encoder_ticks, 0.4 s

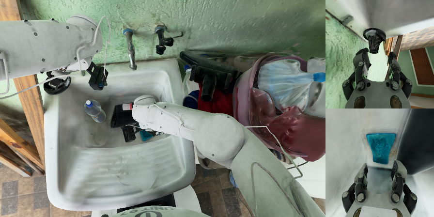R joints -22 -98 -46 -36 -28 -34 39, 378 -45 73, -2 -10 -99, 97 24 -4, 69. L joints -27 -81 54 -76 13 -46 -58, 492 257 382, 10 51 -85, -96 28 6, 52. Camera 186 3 984, 29 -10 -95, -8 -99 8
1797,928,1530,1641,1732,1659,2489,69,1741,1130,2667,1186,2197,1519,1390,52

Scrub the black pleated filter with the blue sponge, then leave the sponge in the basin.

1921,980,1573,1455,1793,1698,2580,68,1698,1131,2663,1122,2159,1543,1363,53
